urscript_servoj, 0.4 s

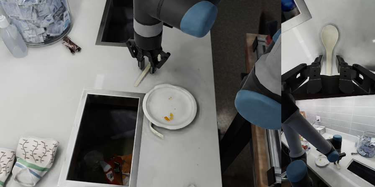R joints -208 -89 144 -144 -90 84, 356 -37 23, 0 0 -100, -93 37 0, 30. Camera 297 491 652, 8 -56 -83, -99 -15 0
servoj([-3.6266, -1.5560, 2.5085, -2.5188, -1.5722, 1.4597])
rq_move(166)

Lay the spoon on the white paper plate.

servoj([-3.6251, -1.5546, 2.5081, -2.5190, -1.5722, 1.4620])
rq_move(255)
